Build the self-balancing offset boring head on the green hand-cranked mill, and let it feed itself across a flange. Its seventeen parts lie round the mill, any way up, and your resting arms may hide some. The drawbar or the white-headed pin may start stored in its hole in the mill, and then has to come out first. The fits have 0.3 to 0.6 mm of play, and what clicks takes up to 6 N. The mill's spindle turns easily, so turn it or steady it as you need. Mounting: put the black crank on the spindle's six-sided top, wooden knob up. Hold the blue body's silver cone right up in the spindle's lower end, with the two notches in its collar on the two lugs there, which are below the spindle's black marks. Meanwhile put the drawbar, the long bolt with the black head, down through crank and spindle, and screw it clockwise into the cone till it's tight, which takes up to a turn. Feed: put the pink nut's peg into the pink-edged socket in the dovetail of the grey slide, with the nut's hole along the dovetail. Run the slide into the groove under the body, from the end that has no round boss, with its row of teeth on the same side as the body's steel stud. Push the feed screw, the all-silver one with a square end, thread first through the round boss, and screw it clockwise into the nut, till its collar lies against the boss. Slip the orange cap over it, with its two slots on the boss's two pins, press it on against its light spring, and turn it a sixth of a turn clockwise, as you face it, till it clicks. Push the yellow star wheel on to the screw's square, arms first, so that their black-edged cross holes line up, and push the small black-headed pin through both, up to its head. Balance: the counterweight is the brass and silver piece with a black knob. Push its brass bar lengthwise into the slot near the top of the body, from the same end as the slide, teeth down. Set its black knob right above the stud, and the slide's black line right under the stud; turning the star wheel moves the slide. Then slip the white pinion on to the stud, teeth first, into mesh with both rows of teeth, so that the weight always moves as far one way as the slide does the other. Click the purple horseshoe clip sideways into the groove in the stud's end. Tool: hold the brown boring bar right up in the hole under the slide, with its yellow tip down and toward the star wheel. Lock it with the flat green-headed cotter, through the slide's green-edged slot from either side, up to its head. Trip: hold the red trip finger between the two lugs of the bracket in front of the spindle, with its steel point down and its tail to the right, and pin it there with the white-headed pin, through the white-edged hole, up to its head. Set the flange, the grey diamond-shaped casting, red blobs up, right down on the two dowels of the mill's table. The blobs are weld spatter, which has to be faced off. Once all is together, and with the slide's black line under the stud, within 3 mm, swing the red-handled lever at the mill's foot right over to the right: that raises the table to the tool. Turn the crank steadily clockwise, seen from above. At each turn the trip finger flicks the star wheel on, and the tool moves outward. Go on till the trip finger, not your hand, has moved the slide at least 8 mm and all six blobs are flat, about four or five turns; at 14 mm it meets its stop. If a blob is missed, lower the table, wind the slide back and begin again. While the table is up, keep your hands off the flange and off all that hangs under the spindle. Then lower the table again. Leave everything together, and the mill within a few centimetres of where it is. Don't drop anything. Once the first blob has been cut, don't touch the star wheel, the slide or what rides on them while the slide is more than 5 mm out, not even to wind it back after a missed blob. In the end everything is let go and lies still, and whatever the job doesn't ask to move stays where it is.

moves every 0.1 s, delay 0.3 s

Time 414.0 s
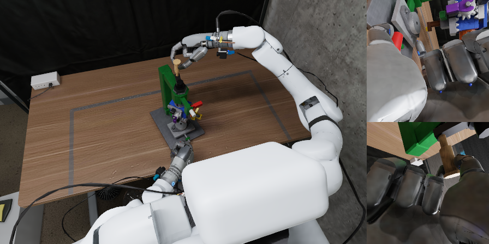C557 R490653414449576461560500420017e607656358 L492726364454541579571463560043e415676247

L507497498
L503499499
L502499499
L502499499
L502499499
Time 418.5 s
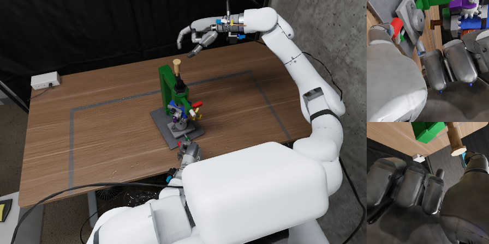C557 R498642420449577461561500420043e607649361 L496725362449548571562463569043e423683246

hold
hold
hold
hold
hold
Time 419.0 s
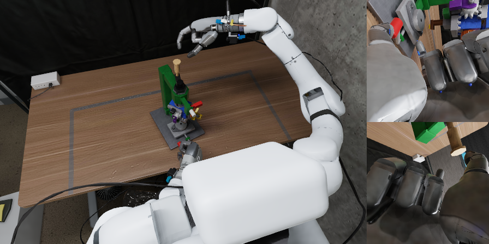C557 R498642420449577461561500420043e607649361 L496725362449548571562463569043e423683246

done
